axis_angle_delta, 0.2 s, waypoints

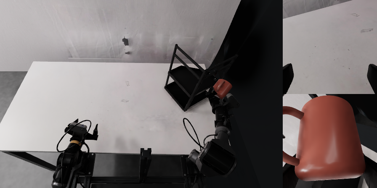R 329 -428 222, 94 -25 -23, -34 -73 -60, 83. L 173 280 145, 92 -9 -38, -17 -97 -19, 100. Camera -181 -2 951, 57 -1 -82, 1 -100 2

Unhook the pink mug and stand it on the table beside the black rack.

right position: -0.3 0.1 0.4; rotation: 0.17 -0.98 -0.02 0.6; gripper: 4.2
